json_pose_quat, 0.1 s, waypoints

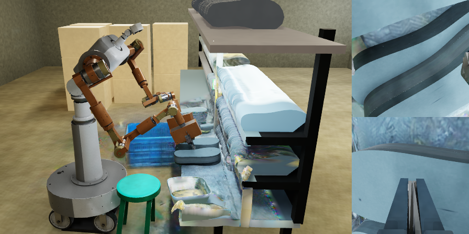R 506 -247 129, 42 11 -90, -90 -8 -43, 0. L 453 -104 113, 32 -20 -93, 91 -20 35, 63. Camera 575 -1838 892, -10 93 -34, 99 11 0
{"right": {"position": [0.506, -0.247, 0.129], "rotation": [0.184, -0.725, 0.653, -0.123], "gripper": 0.000}, "left": {"position": [0.453, -0.104, 0.113], "rotation": [0.179, 0.770, 0.609, 0.065], "gripper": 0.063}}

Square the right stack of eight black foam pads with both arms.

{"right": {"position": [0.513, -0.271, 0.130], "rotation": [0.186, -0.727, 0.648, -0.127]}, "left": {"position": [0.447, -0.125, 0.114], "rotation": [0.199, 0.783, 0.585, 0.076], "gripper": 0.066}}
